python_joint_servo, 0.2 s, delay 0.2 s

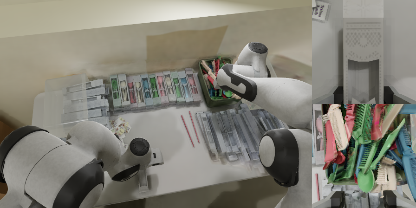R joints -5 25 3 -109 -1 133 34, 631 -333 185, 0 1 -100, 15 -99 -1, 47. L joints -23 17 -9 -158 24 173 -20, 289 82 33, -2 2 -100, 18 -98 -2, 40. Camera 71 30 1062, 47 -1 -88, 3 -100 2
right.servo_j([-0.085, 0.430, 0.044, -1.894, -0.014, 2.324, 0.598])
right.gripper.move(0.047)
left.servo_j([-0.404, 0.301, -0.155, -2.756, 0.415, 3.012, -0.354])
left.gripper.move(0.040)

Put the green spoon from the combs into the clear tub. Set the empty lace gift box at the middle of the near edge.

right.servo_j([-0.079, 0.424, 0.038, -1.897, -0.023, 2.320, 0.627])
right.gripper.move(0.049)
left.servo_j([-0.493, 0.380, -0.067, -2.726, 0.454, 3.077, -0.398])
left.gripper.move(0.039)
